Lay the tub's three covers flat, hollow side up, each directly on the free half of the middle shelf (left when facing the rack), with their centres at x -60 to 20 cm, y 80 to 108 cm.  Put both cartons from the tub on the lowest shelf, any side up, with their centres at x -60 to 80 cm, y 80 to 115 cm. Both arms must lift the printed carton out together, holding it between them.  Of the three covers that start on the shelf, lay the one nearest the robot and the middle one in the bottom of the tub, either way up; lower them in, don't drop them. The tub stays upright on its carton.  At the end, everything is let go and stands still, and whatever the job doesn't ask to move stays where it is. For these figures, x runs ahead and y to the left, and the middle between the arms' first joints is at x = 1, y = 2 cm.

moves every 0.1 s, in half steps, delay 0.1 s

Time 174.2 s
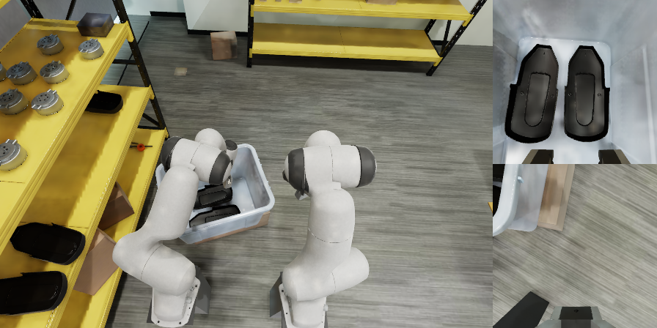C557 R583783389500600500589500546000e554638335 L471808427480598500467493594030e464668359

L490498485495502503500
L491498487495502503500
L491496489
L492496491
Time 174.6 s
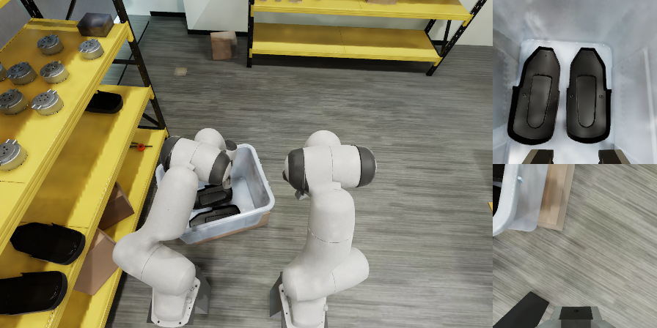C557 R583783389500600500589500546000e554638335 L470808426480598499468494594030e464667358

L495496494
L499496496
L501496498
L500496500
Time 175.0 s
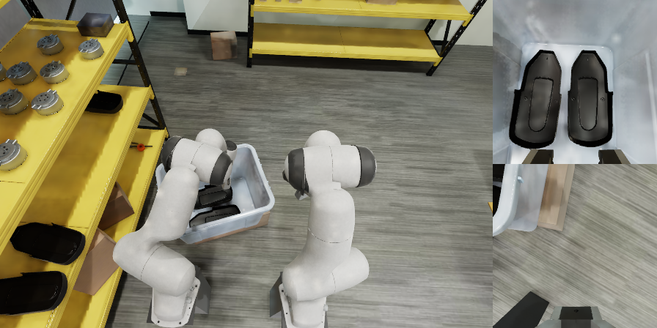C557 R583783389500600500589500546000e554638335 L470808425479598498468495595030e465666358

hold
hold
hold
hold
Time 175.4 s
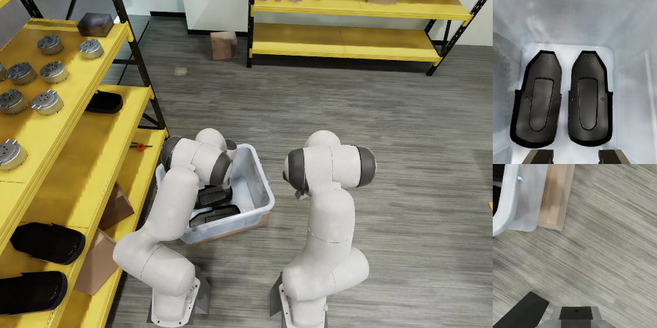C557 R583783389500600500589500546000e554638335 L470807425479598498468495595030e465666357

hold
hold
hold
hold
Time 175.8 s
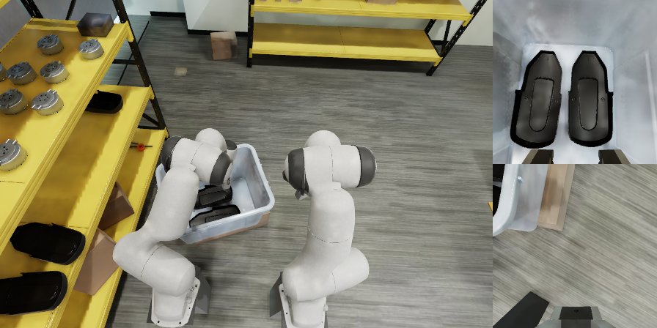C557 R583783389500600500589500546000e554638335 L470807425479598498468495595030e465666357

hold
hold
hold
hold
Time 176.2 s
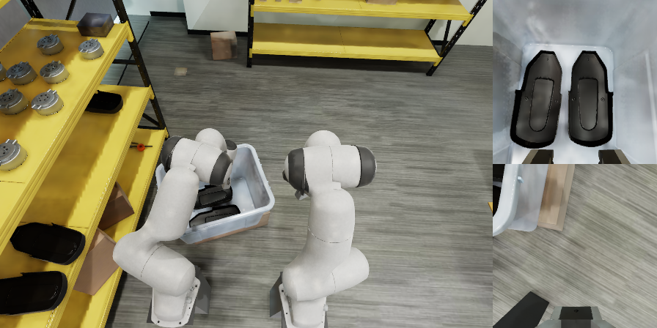C557 R583783389500600500589500546000e554638335 L470807425479598498468495595030e465666357

hold
hold
hold
hold
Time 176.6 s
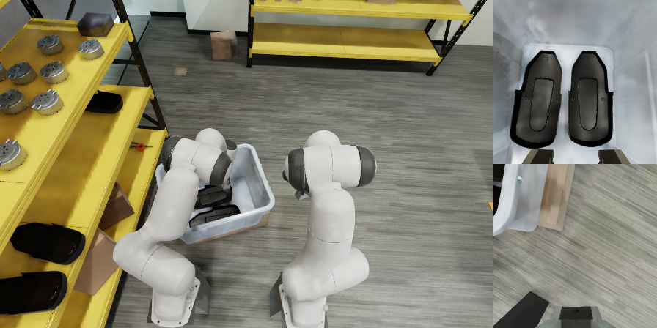C557 R583783389500600500589500546000e554638335 L470807425479598498468495595030e465666357

done
